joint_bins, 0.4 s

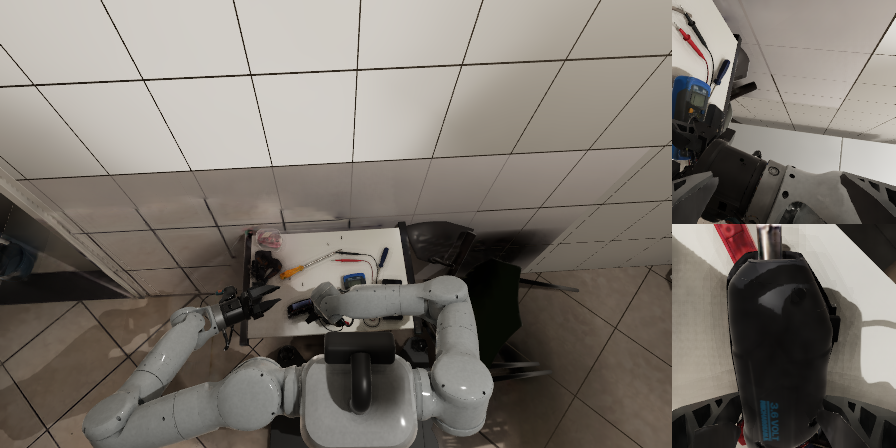R joints -33 -77 -9 -96 -64 -38 63, 320 98 38, 23 14 -96, -67 74 -5, 43. L joints 156 -17 -117 -107 -126 42 -36, 293 220 229, 45 -88 -17, 15 -11 98, 69. Camera -97 35 1384, 48 1 -88, 1 -100 -1

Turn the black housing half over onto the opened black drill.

127 129 128 127 126 129 127 203 128 128 128 128 128 128 128 224
